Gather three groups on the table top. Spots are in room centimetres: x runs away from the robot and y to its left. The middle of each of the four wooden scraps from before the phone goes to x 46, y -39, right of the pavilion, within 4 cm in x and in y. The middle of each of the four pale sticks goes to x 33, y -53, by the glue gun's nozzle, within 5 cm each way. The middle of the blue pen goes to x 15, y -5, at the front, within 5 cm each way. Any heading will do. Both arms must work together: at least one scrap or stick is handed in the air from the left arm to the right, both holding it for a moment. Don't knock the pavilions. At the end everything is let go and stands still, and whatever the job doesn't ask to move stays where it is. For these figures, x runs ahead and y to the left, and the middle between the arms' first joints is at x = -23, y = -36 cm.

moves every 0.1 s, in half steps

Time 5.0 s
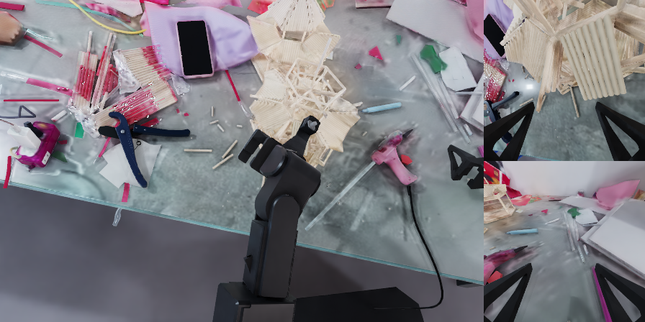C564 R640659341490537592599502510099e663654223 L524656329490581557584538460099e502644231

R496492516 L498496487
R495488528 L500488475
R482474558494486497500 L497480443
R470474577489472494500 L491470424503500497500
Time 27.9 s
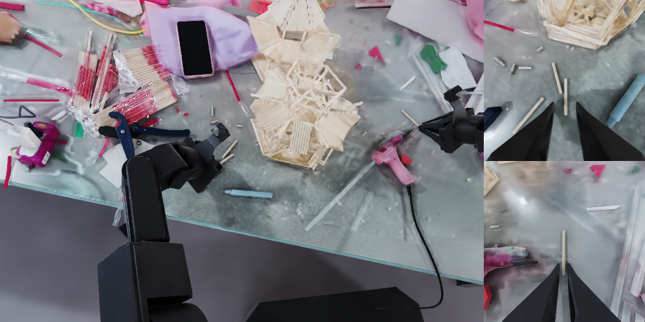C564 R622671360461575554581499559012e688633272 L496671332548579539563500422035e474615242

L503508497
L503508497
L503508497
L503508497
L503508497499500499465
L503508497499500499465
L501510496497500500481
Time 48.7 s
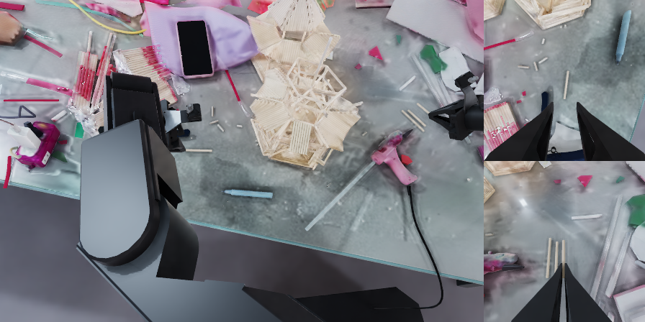C564 R627666366460575553581500559003e690629275 L477660339544588514513509401037e475583272

R504534501 L504536501
R503528497 L506532494
R499516496 L500526492
R499510496 L499514496
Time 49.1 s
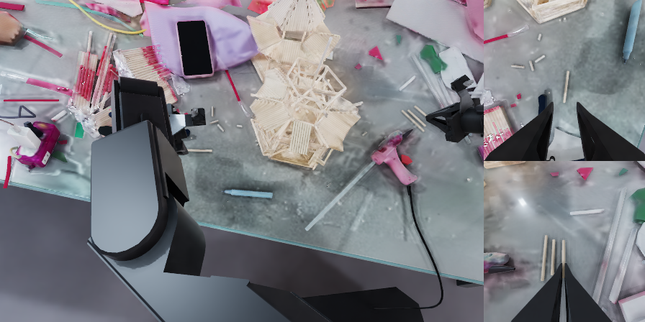C564 R628670366461575553581500559003e689629276 L478664340542590513513509401037e477585274

R499510496 L499508499
R499508496 L497508500
R499508496 L499508499
R499508496 L499508499
R499506496 L499506499
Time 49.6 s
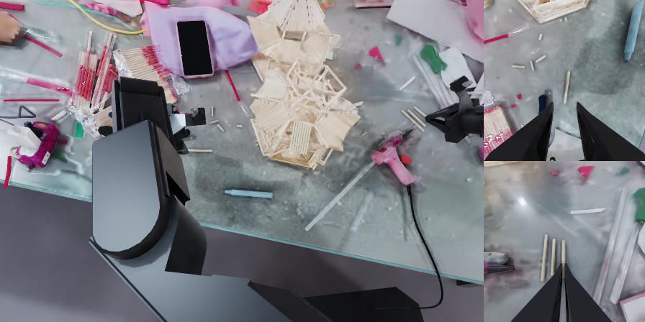C564 R627671366461575553581500559003e689629276 L478665340542590514513509401037e478585274

R500504497 L497506497
R500504497 L499504499
hold
hold
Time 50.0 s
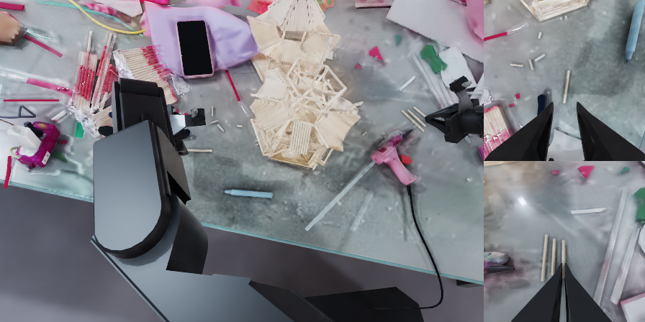C564 R627671366461575553581500559003e689629276 L478665340542590513514508401037e478585274

hold
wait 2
R500500500500500500514 L504512501
R500500500500500500509 L510524504
R500500500500500500507 L511530503
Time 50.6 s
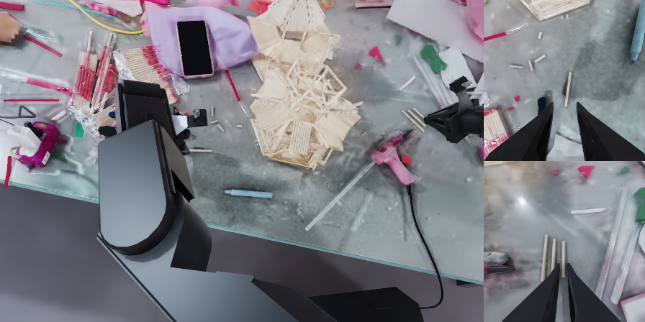C564 R627671366461575553581500559012e689629276 L478667341542589514514509401037e479586275

L506526500
L497518497
L494516492
L497516489
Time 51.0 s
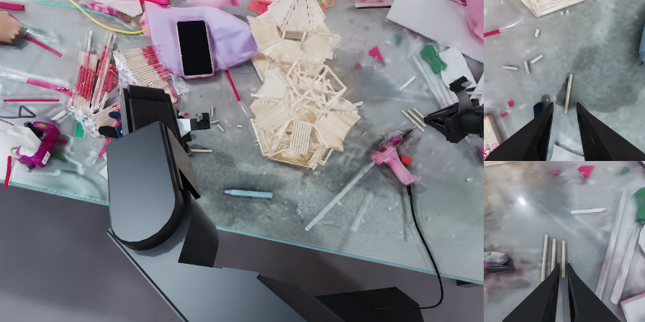C564 R627671366461575553581500559012e689629276 L480671341543589514514509401037e481588277

L500514492
L500510494
L500510494
L500510494
L500510494
L500510494
L500510494
L500510494500500500464
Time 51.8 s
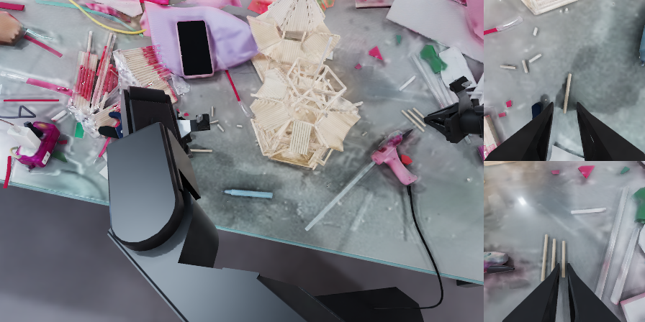C564 R627671366461575553581500559012e689629276 L480671340543589513514508401030e481588276

L500510494500500500464
L500510497500500500478
L507504493e504504504
L500502489
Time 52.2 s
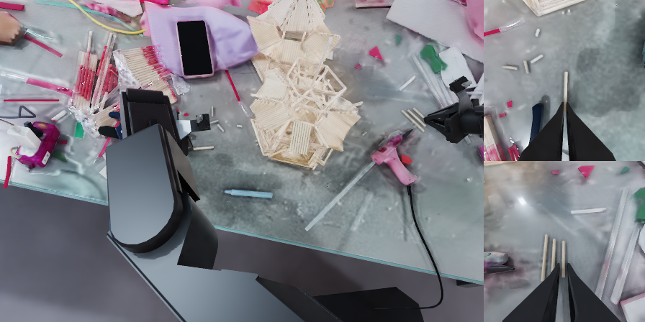C564 R627671366461575553581500559012e689629276 L480671341544588516516510402003e480589276

L494502486e503502503
R501482499 L497488492e489496489
R503464497 L497474492e484490485
R507426487 L486440497
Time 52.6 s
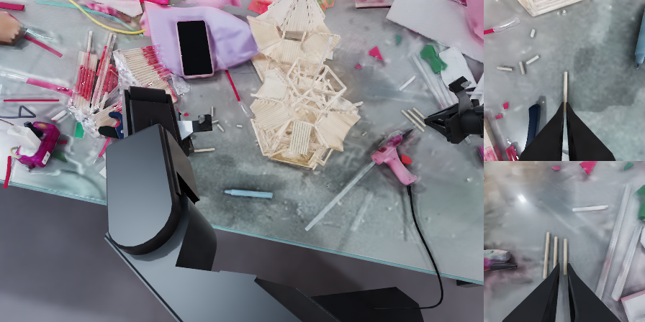C564 R627669365462578551581501559012e690629275 L481670339543589512514506401003e479588275

R515396476506498503500 L467408499
R490390456511486503524 L456394499510500501498
R453408431511472503524 L460398495514500503498
R411438413509462503514 L500430480516500498498
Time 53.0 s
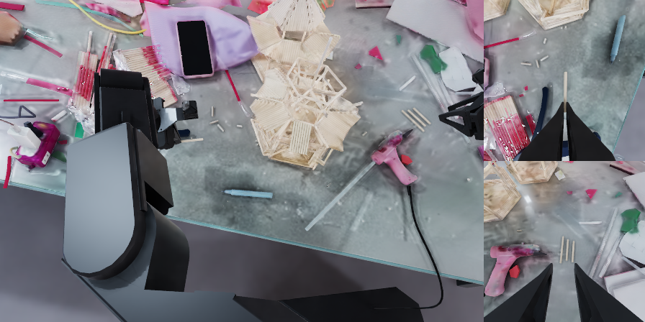C564 R624652356457575550574498567034e694627274 L475655337542589517517510402003e472583266

R399454409508458500500 L531452474518498498498
R396460412507458501500 L570468460524502496498
R392460411507458504500 L586470453530502495498e462554379
R389458413507458504500e462518513 L596458445535500498498e465534376
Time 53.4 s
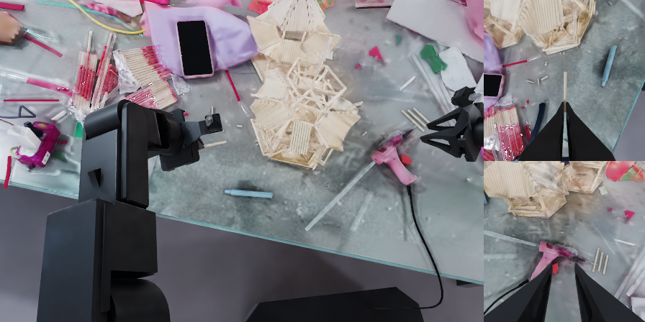C564 R605647340446575538552494585035e691629275 L489651331545583534524525406003e465593246

R390456415509458506500e456516519 L587454434533502510498
R386454422510458507500 L610450431533508504498
R390454426509458503500 L621456434531512508498
R386446436509458506500 L625448438534514511498
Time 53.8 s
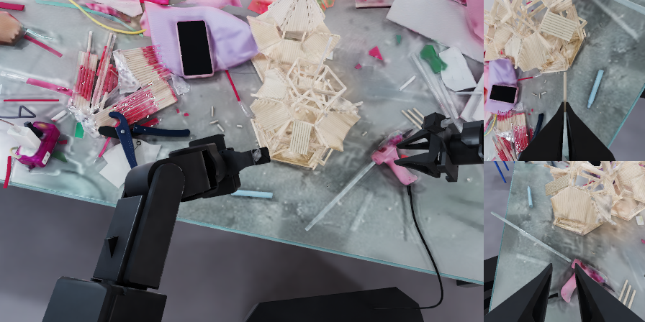C564 R586643326438574525530492595035e682631279 L505646322540577550525544414003e461596229

R385446437510458507500 L625444438533516512498
R392456444507462504500 L622446441530518512498
R399462451504464504500 L615448448528518514498
R419472468503472503500 L600454458524516510498
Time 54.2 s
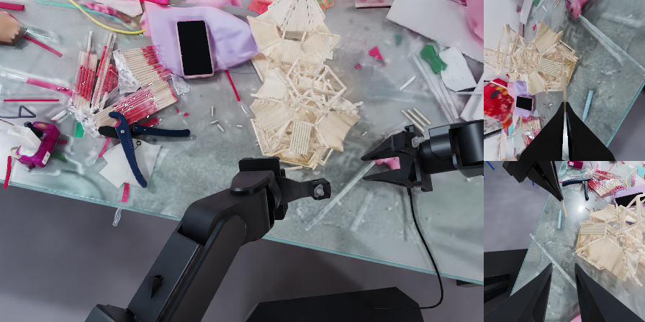C564 R562634313429570509500487599035e666629289 L526637313534569564514564424003e462599223

R436480477503478500500 L594458464520516505498
R459488485503486500500e471476530 L566472473514512506498
R470490490501490501500e482478524 L551478477510512501498
R489494497 L530488484504508501498
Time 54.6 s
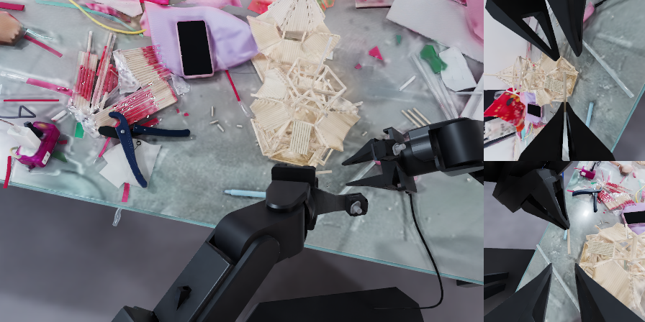C564 R554632310428570503490485598035e660626294 L536633310536564568509570429003e464603224

R497496503 L518492487
R499496499 L514494491
R500496500 L514492491
R500496500 L513492493
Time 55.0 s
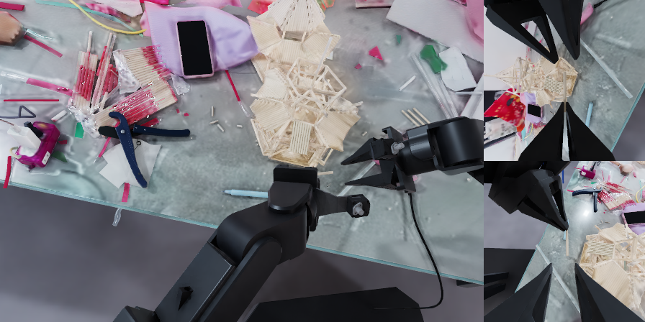C564 R554632310429570503490486598035e659626295 L536633309536564568509570429003e464603224

R500496500 L514492491
L510492496
L506496497
hold
